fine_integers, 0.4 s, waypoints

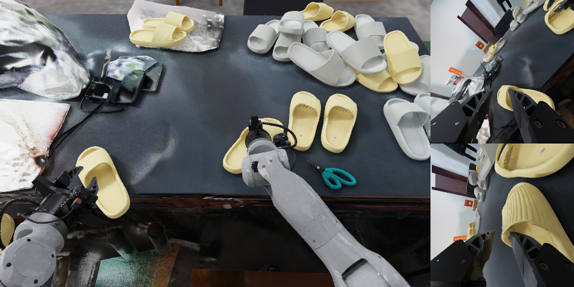R 615 -264 77, 83 -27 -49, -51 -3 -86, 30. L 513 199 191, 86 -31 -41, -52 -50 -69, 30. Camera 107 11 771, 57 -17 -81, -29 -96 0
61513,-26438,7671,-15481,17524,-11764,2978,51270,19947,19057,-19939,13896,-15158,2980

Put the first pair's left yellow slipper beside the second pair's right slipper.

63124,-26960,6725,-15550,17588,-11703,0,51284,19943,19059,-19945,13900,-15161,2998
